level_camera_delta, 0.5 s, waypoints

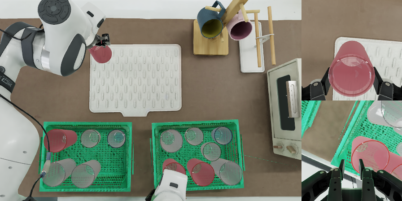R 61 716 -212, 5 100 3, 87 -6 50, 31. L -204 742 293, -1 99 15, 100 -1 9, 68. Camera 879, 2 99 11, 100 -2 0

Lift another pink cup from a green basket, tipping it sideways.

R499496504501500499500 L503504501501500500460
